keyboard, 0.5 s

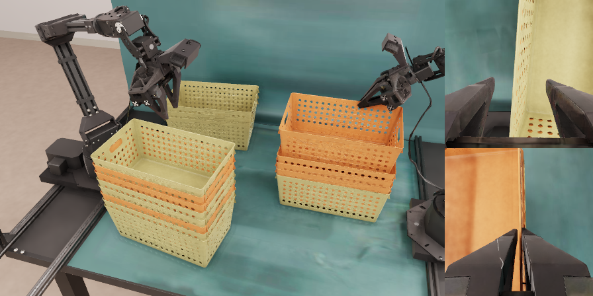R 337 547 900, -76 62 19, 31 9 95, 2. L -135 480 790, 28 96 -1, -36 9 -93, 40. Camera 807, -2 60 80, 100 4 0

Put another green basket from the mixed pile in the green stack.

R> f40 s1 x2 L> a18 r6 s55 e1 j1
